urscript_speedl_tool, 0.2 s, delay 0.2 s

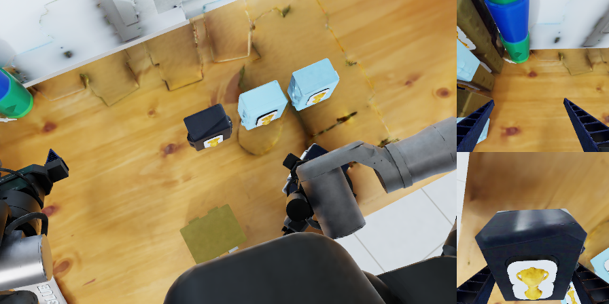R 189 946 116, 10 99 14, -83 0 55, 89. L -384 817 128, -28 70 66, 92 0 39, 103. Camera 1016, 0 98 18, 100 0 0

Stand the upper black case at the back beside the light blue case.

speedl(in_tool([-0.075, 0.008, 0.014, -0.50, -0.12, 0.94]), a=5) # right
rq_move(88) # right
speedl(in_tool([0.000, 0.000, 0.000, 0.00, 0.00, 0.00]), a=5) # left
rq_move(0) # left
